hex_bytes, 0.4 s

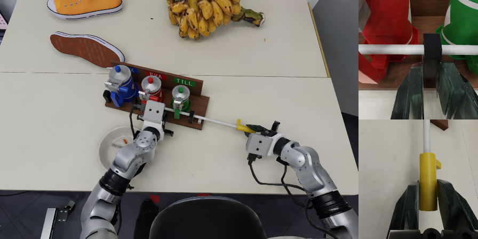R 205 634 239, -52 58 63, 22 -62 75, 18. L -53 649 301, 22 52 83, 97 0 -26, 12. Camera 678, 0 92 39, 100 0 0

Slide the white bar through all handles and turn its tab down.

87F8188368177B3804D3A800800800800800800FFF
